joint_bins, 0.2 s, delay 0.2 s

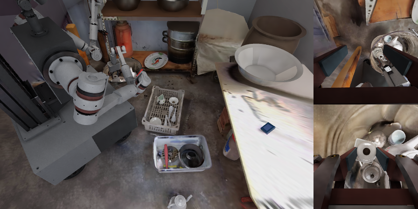R joints 153 -109 -158 -60 54 81 -10, 372 213 230, 7 34 -94, 98 -18 1, 44. L joints -127 -108 87 -119 39 153 -14, 406 403 444, -3 2 -100, 66 -75 -4, 78. Camera -87 -827 1166, 42 48 -77, 75 -66 0

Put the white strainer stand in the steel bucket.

129 127 128 129 129 129 128 8 128 128 128 128 128 128 128 255
